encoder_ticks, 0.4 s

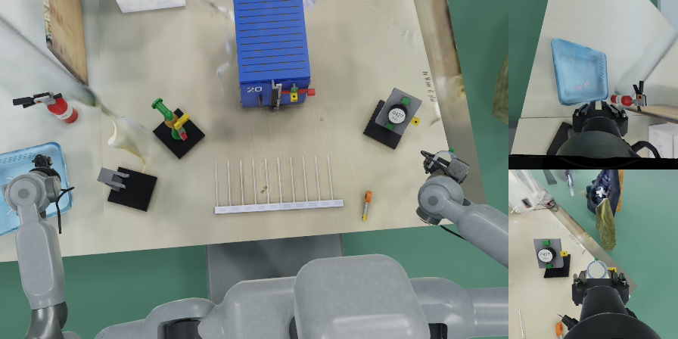R joints -31 -8 -28 132 128 2 67, 358 -466 152, 42 -40 -82, -59 -80 9, 66. L joints 76 -24 -54 -93 -147 -1 -71, 439 628 163, 41 23 -88, 89 10 44, 20. Camera 109 85 1492, 20 -1 -98, -8 -100 0
1699,1959,1728,3548,3499,2075,2815,66,2908,1777,1437,994,379,2041,1235,20

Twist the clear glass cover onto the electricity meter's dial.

1693,2014,1747,3573,3355,2014,2863,25,2942,1785,1434,915,406,2124,1269,25
